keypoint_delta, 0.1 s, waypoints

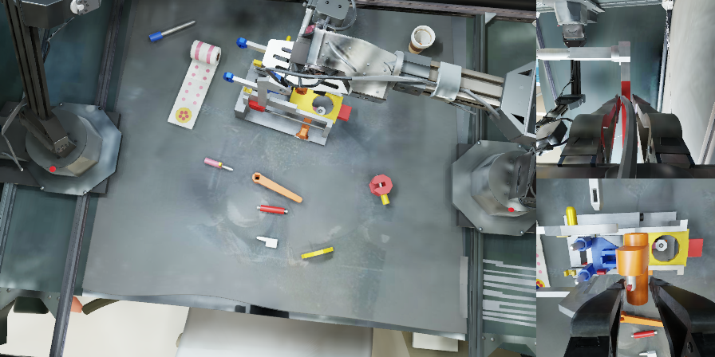R 70 718 315, 1 97 26, 95 7 -32, 22. L 88 671 521, 96 0 -29, 29 -2 96, 9. Camera 919, 1 98 19, 100 -1 0

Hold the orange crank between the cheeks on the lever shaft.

R500504501520503492478499506 L499484497497497490502497507
